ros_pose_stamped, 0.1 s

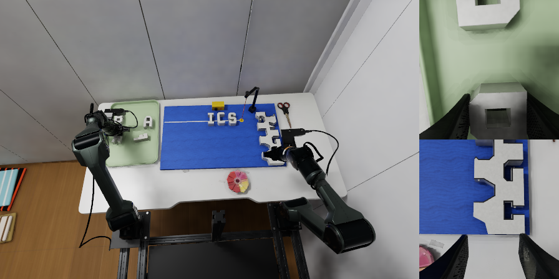R 230 -298 175, 49 0 -87, 0 -100 0, 46. L 450 442 22, 24 0 -97, -3 -100 0, 42. Camera -169 14 1057, 47 -3 -88, -6 -100 0
right_pose: {position: {x: 0.2301, y: -0.2976, z: 0.1754}, orientation: {x: 0.967, y: 0.001, z: 0.254, w: 0.000}}
right_gripper: {position: 0.0463}
left_pose: {position: {x: 0.4504, y: 0.4420, z: 0.0216}, orientation: {x: -0.993, y: 0.013, z: -0.121, w: 0.000}}
left_gripper: {position: 0.0421}

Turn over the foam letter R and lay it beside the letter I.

right_pose: {position: {x: 0.2304, y: -0.2975, z: 0.1756}, orientation: {x: 0.967, y: 0.001, z: 0.254, w: 0.000}}
right_gripper: {position: 0.0458}
left_pose: {position: {x: 0.4504, y: 0.4420, z: 0.0260}, orientation: {x: -0.993, y: 0.013, z: -0.121, w: 0.000}}
left_gripper: {position: 0.0209}
